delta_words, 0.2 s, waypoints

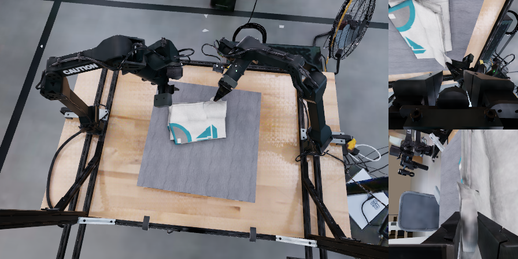R 95 845 409, -57 40 -72, 4 89 46, 12. L -49 708 396, 50 85 17, -1 -19 98, 31. Camera 1022, 1 95 32, 100 -1 0

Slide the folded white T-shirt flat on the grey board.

R down 4 away 2 tipnear 1 close 12 L right 0 tipaway 0 open 1
